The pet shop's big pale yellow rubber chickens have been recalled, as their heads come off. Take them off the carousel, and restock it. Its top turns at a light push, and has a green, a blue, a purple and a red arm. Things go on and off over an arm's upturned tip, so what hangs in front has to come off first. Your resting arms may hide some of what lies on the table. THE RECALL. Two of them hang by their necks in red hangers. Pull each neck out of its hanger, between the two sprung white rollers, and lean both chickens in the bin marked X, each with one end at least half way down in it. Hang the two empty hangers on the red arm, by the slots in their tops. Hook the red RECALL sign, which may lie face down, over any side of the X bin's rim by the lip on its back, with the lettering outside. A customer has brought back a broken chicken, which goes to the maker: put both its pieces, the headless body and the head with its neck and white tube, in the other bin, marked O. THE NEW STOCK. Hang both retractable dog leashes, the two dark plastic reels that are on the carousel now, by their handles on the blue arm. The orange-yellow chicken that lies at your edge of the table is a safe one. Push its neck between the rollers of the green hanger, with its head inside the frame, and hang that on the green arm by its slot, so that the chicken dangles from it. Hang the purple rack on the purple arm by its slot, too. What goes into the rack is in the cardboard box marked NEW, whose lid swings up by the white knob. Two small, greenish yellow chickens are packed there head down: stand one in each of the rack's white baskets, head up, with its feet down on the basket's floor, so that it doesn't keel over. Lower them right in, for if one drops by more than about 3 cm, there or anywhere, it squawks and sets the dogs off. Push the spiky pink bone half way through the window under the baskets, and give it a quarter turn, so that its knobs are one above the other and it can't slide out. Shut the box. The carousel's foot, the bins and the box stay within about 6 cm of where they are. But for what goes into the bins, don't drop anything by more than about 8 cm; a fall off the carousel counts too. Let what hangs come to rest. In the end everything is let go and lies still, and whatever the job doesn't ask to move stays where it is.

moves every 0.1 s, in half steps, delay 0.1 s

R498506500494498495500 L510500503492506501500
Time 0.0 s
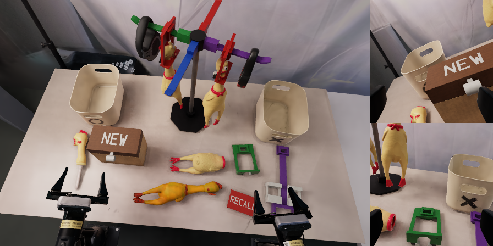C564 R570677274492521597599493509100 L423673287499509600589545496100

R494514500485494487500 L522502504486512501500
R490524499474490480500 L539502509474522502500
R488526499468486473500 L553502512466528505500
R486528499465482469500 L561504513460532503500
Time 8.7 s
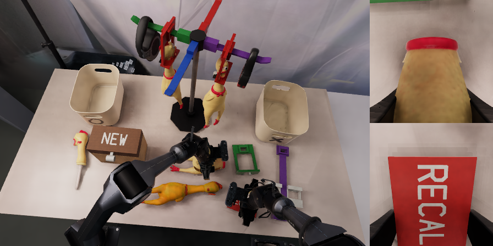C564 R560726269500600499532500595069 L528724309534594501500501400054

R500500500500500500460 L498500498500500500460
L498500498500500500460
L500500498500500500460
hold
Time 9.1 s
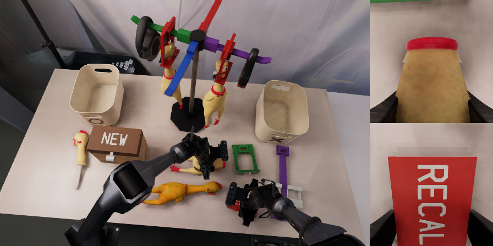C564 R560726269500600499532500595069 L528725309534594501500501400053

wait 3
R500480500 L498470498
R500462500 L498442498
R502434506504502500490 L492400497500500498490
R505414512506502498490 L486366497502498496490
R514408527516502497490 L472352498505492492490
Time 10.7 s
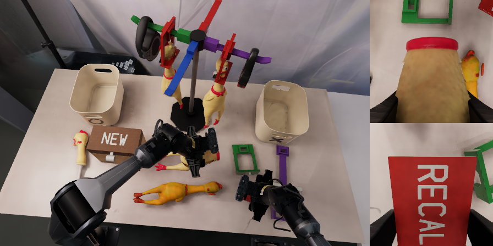C564 R565704277502598521533480592069 L514683304545589511510507401053

R519464539524500496490 L464438505507486487490
R519462539524500498490 L462438505507486487490
R521462540526500498490 L456434506507484485490
R524456546528500496490 L444426505507482483490
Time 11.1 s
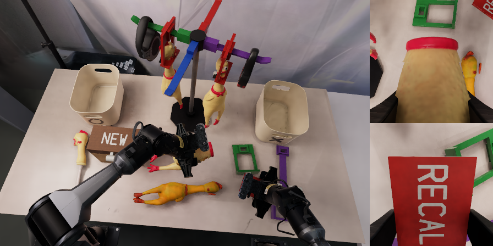C564 R568700282503595532532469589069 L506671303551584519519510402053

R519462539524500496490 L458440505505484488490
R519462539524500496490 L455444510505482488490
R521460540526500496490 L447446512505480490490
R526456544530502496490 L433438515507478487490
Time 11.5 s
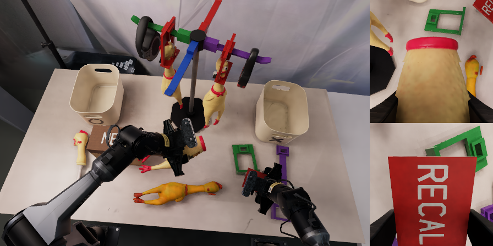C564 R570697285504592540532461586069 L500664304554580525527512404053

R521460538524502496490 L449450512505484490490
R521462538524500496490 L445454516503482490490
R523460538526500496490 L440456523503480492490
R526456544530500496490 L428452528505476490490
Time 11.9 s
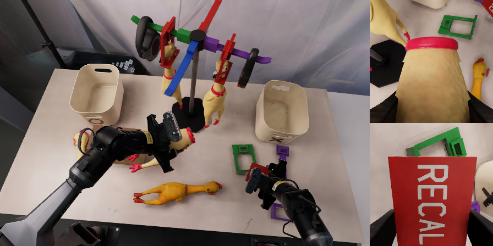C564 R573693290506587549531452582069 L491656307556576533537514408053

R519462537524500496490 L446462522505482492490
R521464534524500496490 L444466527505480492490
R523464536526500494490 L439468535504478494490
R525460542528502494490 L427466542505474494490
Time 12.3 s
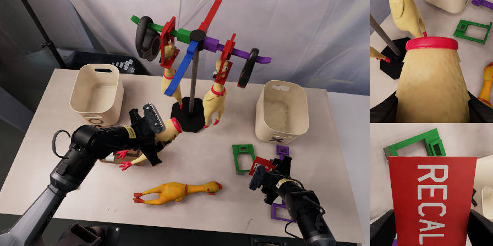C564 R576689295507581558530443576069 L482651311554573542548514413053

R521468532522502496490 L442470533505480494490
R523470532522502494490 L445466535505482494490
R525472534523500492490 L439466539507480493490
R527470540525500492490 L428464548507476493490
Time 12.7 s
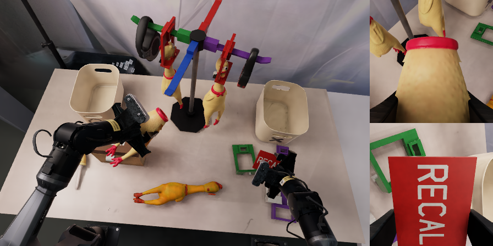C564 R578686299509574567529434569069 L472648317551570549558514420053

R523476532519500492490 L445470539508480495490
R525476532519500492490 L445466539507480493490
R527476534521500492490 L439466543507478493490
R529476540523500490490 L428462550507474493490
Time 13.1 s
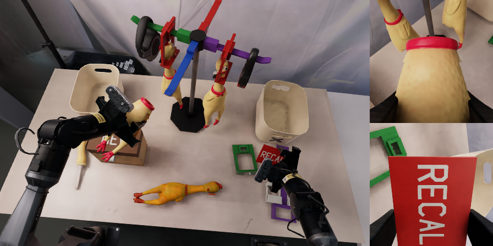C564 R582683304511567574525426563069 L462644322547567557568514428053

R523478532519500492490 L443470541506480496490
R525478534519502492490 L443474541506480496490
R527478538521502492490 L437474545505478494490
R531478542523502490490 L428470552505474494490
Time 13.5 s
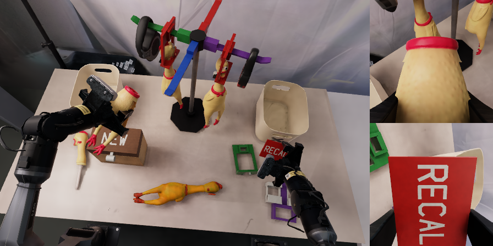C564 R585681309513559580522420556069 L452640329541565564576514437053

R525480534519500490490 L443474543505480494490
R527480534519500488490 L441474543505480494490
R529480536519500488490 L436474549505476494490
R531480542523500486490 L426470556507472491490
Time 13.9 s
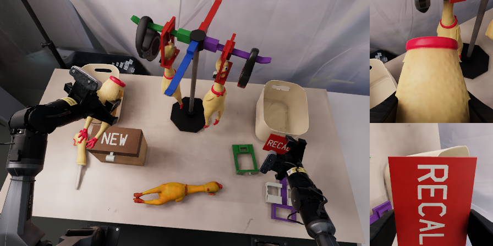C564 R588680314516551584518414549069 L443637335535563570583513446053

R525480532519500490490 L441474545507478493490
R525480534519498488490 L440480549507476493490
R529480538521498488490 L436484557507476493490
R532478544523498486490 L427486568507472491490
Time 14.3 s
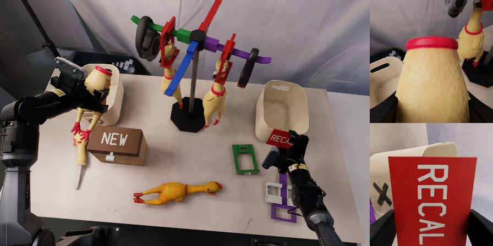C564 R592679319517543588513410542069 L434636342529560575589512456053

R525476534519498490490 L440488555505476494490
R523474534519498490490 L444496557505476494490
R525474538521498490490 L445502563506476496490
R528472544525498488490 L436508573506474496490
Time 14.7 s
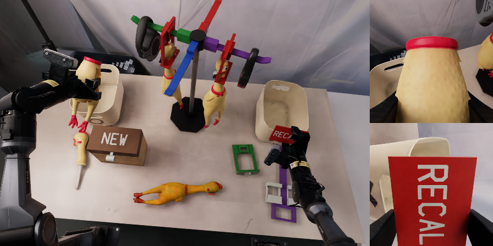C564 R595680324518536591508407535069 L427637350522558578594509467053

R523470536521498490490 L447506559506478496490
R521474530519498492490 L451514558506480496490
R518478527517498493490 L455520562506480498490
R518482527517498493490 L450526572506478498490
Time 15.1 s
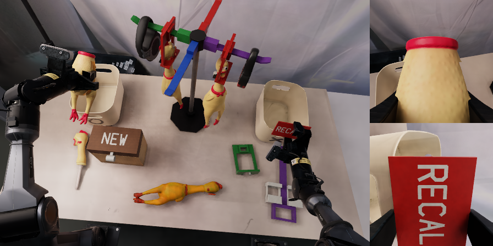C564 R598680328519528594504404528069 L420642361515558580597506477053

R516482523515498493490 L459518558504482498490
R511486517514498495490 L463520557504484498490
R509494513512498495490 L465524561504484498490
R509500511510498497490 L462532571506482498490
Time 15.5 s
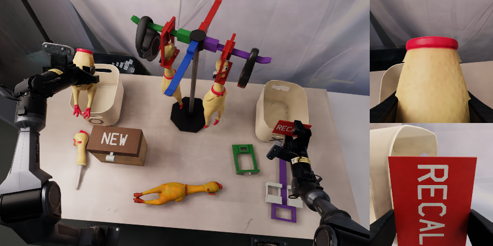C564 R599681330518525595503403525069 L416648369511558581599504484053

R509498507508498497490 L466524555504484498490
R506500504508500497490 L468526555504484500490
R504504502506500498490 L471528559504486500490
R504508502 L469534569506484498490
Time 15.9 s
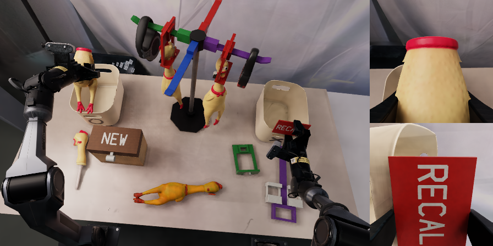C564 R600683331518523596501403523069 L411656377505559581600502492053

R504502502 L476526552506488500490
R504498506 L480534546506490500490
R507496509 L481540544506490500490
R507496509 L482542546506490500490
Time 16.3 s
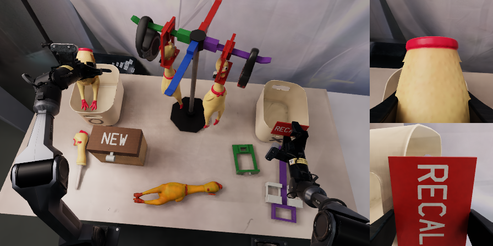C564 R600685331517523596501403524069 L409665384502559581600501497053

R507496511 L485554539506492500490
R505494514506500500490 L489562533506496502490
R505492514508500499490 L490554527506498502490
R505490512508500499490 L492562523506498502490
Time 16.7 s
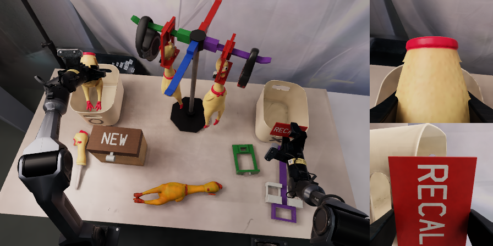C564 R600688331517524595501403525069 L408677389500559581600500500053

R505490510508500499490 L494564521
R505492508508502499490 L494560521506498504490
R506490505508502499490 L495536516
R504494504506502500490 L495528514
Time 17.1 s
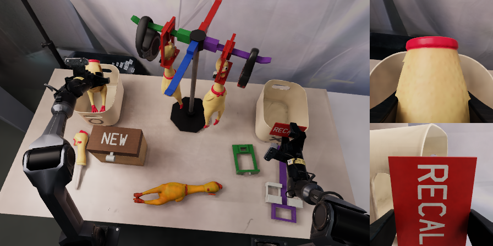C564 R600689332518523596501403523069 L408688391500559581600500500053

R504498502 L495520512
R502500502 L495522512
R502500502 L495522510
R502498500 L495520510
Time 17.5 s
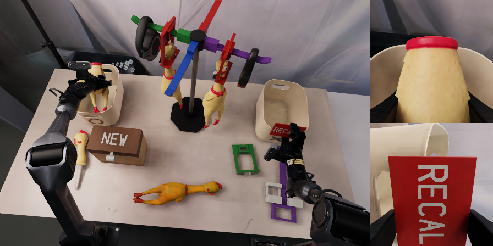C564 R600690331518523596501403523069 L408693392500558582600500500053

R504496500 L495512508
R502498500 L495502506
R502502500 L495496506
R502506498 L494494504
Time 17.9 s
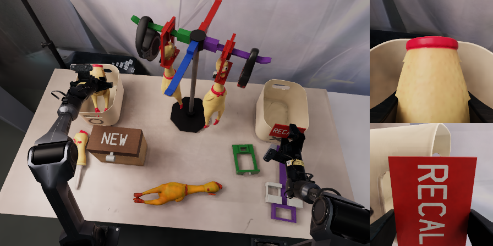C564 R600691331518523596501403523069 L408695393500558582600500500053

R502506498 L496494504
L496494504
L496494504
L498496504
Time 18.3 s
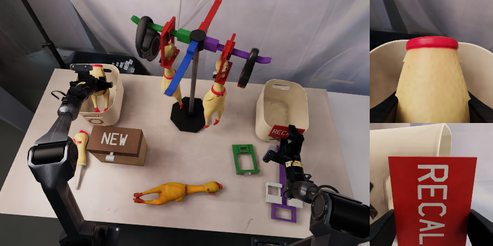C564 R600692331518521596501402522069 L407695393499557582600500500053

L498496504
L498494502
L500494502
hold
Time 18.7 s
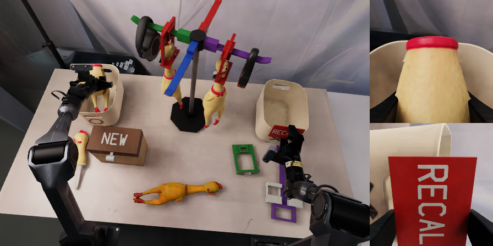C564 R600692331518521596501402521069 L407695393499557582600501500053

hold
hold
hold
hold
R502498500500500500525 L500500500500500498535
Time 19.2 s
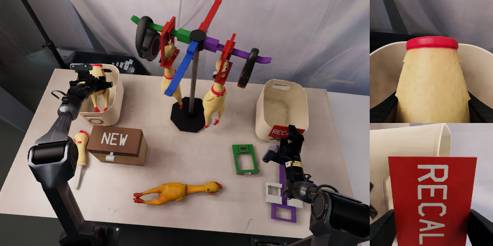C564 R600692331518521596501402521069 L407695393499557582600501500053

R502498500500500500525 L500498500500500498535
R500498500500500500521 L500498500500500500528
L500500500500500500507
hold
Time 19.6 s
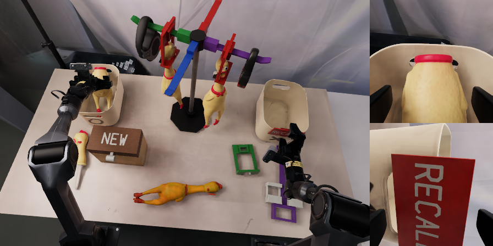C564 R600692331518521596501402521092 L407694394499556583600501500087

L500504498
L500504498
R496490474 L501488486
R492480448 L500474474
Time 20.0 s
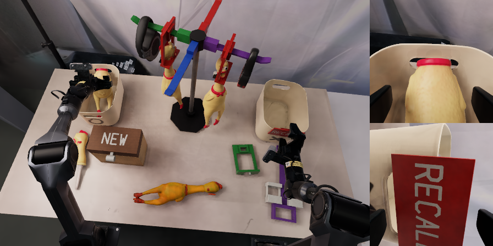C564 R600692330518521596501402521092 L407694393499556583600501500087

R473458436505500512500 L500454456
R457442437508500521500 L497440444
R441438465511500535500 L498434432494500498500
R435444489512502543500 L496434424490500497500
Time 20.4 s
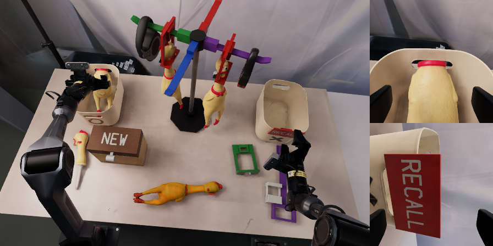C564 R595683320518518597510402517092 L408683386499555583600501500087

R436448503512504547500 L489442417482498495500
R438446507512506549500 L483450411476496496500
R439444511512506549500 L478478407468492497500
R439440515514506549500 L474502404462490497500
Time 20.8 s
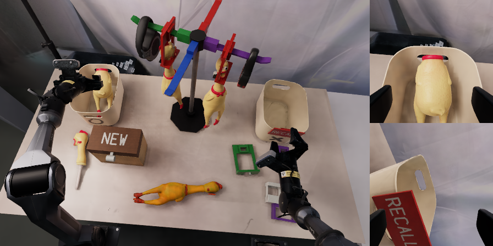C564 R585675320516516597535407509092 L406671373499562578600501501087

R459456511511504533500 L480516429470492496500
R459456511511504533500 L478532430470492496500
R453452512511502535500 L478540424468492497500
R457456512510500529500 L481536435472494496500
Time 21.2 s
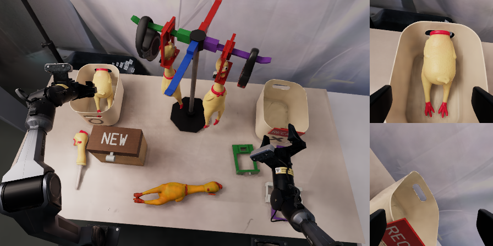C564 R578668322516513598553415503092 L403673362497574568600500505087

R457454510511502533500 L480538431472494496500
R451452510511502535500 L478542426470492496500
R455456510511502531500 L481538433472492496500
R455454510511502531500 L480544431470492496500
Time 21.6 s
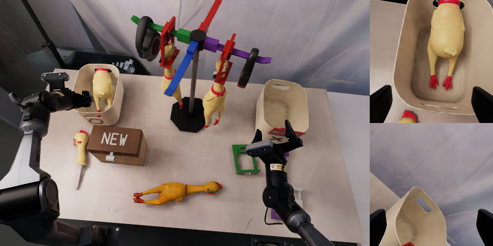C564 R572662323517511598568427496092 L401677352496582556600499508087

R451450510511502531500 L478548426470492496500
R455452510512502527500 L483544433474494496500
R455448510512502529500 L480550429472494496500
R453444510515504533500 L480554427470494496500
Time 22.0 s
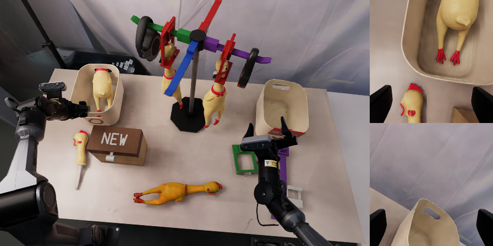C564 R565657324517509598579440492092 L398682342496589545599499511087

R457450510512502529500 L483548433474494498500
R457450510513504531500 L483556433474494498500
R453452510511504533500 L483562433474492498500
R455458510510502529500 L485556441476494498500
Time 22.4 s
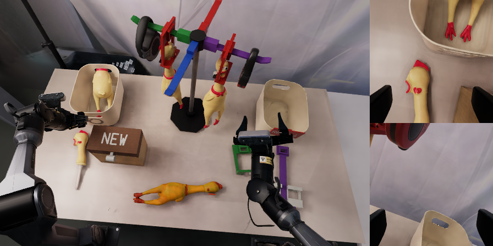C564 R558649325518506598589456486092 L396690333495594534599500514087

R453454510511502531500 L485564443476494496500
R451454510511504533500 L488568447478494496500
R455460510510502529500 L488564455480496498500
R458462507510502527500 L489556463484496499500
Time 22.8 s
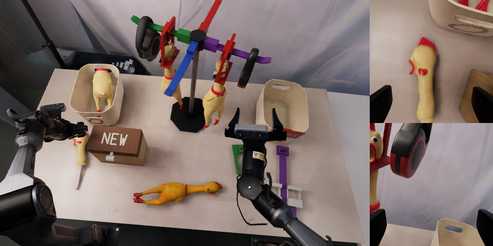C564 R551642327520503598595474482092 L394698325496597524599500517087

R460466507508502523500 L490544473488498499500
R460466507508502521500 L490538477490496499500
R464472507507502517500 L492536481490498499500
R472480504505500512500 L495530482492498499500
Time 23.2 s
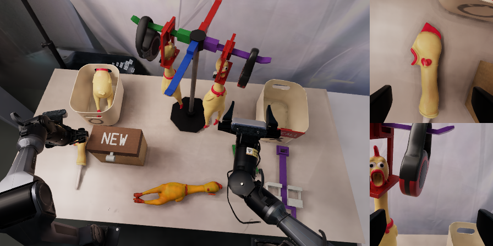C564 R547638328522502598597487479092 L393702322496598520598500518087

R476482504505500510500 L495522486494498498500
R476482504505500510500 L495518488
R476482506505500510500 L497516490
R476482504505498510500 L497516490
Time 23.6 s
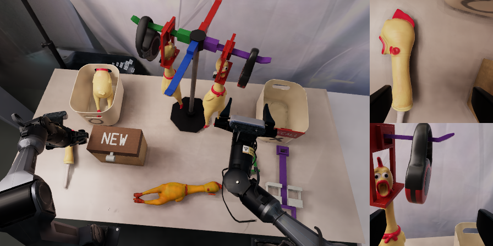C564 R545636328523501597597494477092 L393703321496598519598500518087

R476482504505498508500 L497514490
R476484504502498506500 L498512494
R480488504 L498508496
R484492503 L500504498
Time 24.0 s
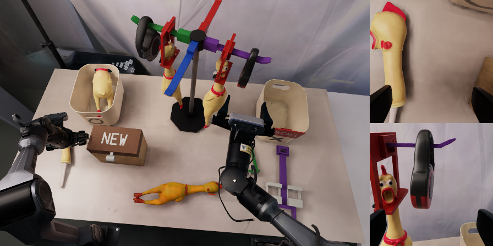C564 R543634328523501597597499477092 L393705321497598517598500519087

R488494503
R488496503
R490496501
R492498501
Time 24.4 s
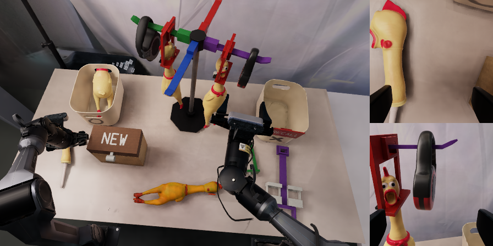C564 R542634329523501597597499477092 L393705320497598517598500519087

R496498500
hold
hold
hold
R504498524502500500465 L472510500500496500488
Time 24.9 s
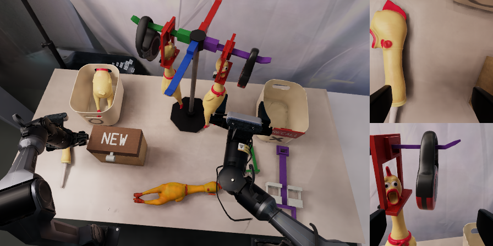C564 R541634329523501597597498478092 L393705320497598517598500519087

R508500548502500502465 L446520500500490500488
R509500559502498502479 L426534502500488502493
R511502559 L420538506502488502500
R508502550 L431534510502492502500
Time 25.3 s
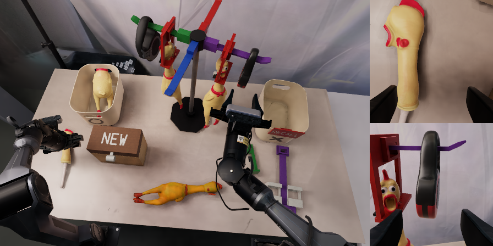C564 R542634336523500597597498477058 L384711319496599515597500526075

R508500548 L451538514502494502500
R508500546 L469542517
R509500541 L481542516
R506500530 L487528513
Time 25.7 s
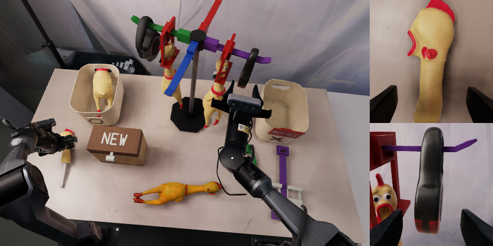C564 R544634343522500597597498478058 L377718320495599515596501528075

R506500526 L491522511
R506500524 L495520508
R506500522 L497520508
R508500519 L499520508
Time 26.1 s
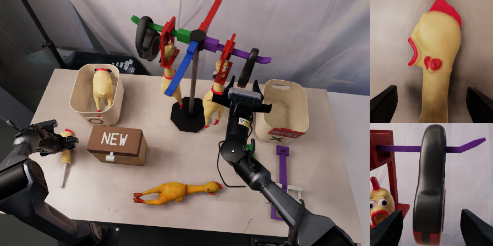C564 R544634347522500597597498478058 L376722322494599515596502528075

R505500518 L500518506
R505500518 L500518506
R505500516 L502518506
R505500514 L502514504
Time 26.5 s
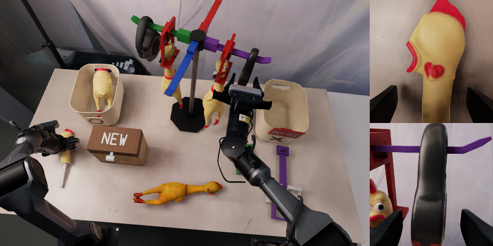C564 R545634349522500597597498478058 L376725322494599515596502528075

R505500510 L502508504
R504500506 L502504502
R504500504
R502500504
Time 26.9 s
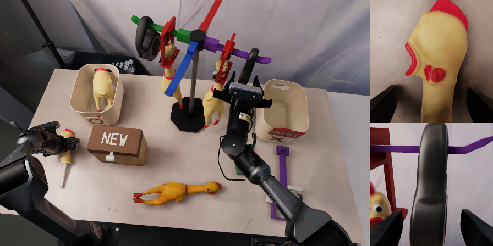C564 R545634350522500598597498478058 L376726322494599515596502528075

R502500504
hold
hold
hold
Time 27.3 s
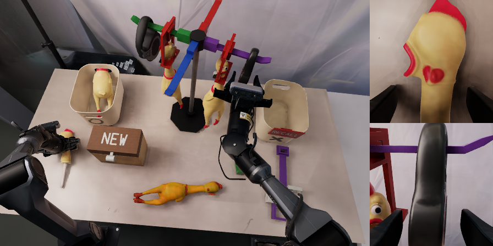C564 R545634350522500598598499478058 L376726323494599516596501528075

hold
hold
R500500500500500500460 L500500500500500500460
R500500500500500500460 L500500500500500500460
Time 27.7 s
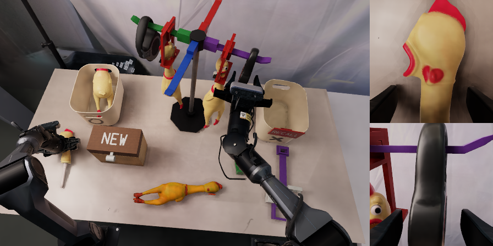C564 R545634350522500598598499478044 L376726323495599516596501528061

R500500500500500500460 L500500500500500500460
R500500500500500500473 L500500500500500500460
R500500500500500500473 L500500500500500500471
R502500500500500500473 L500500500500500500480
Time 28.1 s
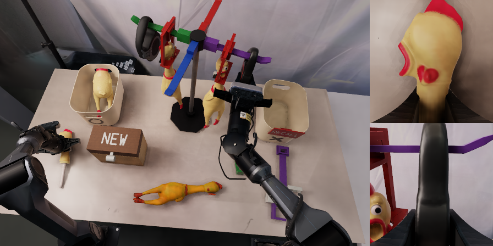C564 R545634351521501598598499479029 L376726323495599516596501528021

L500500500500500500480
L500500500500500500480
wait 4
R510492495 L500470500
R518482495 L500442500
R529480488 L502416502
R541480483 L500398506504500502490
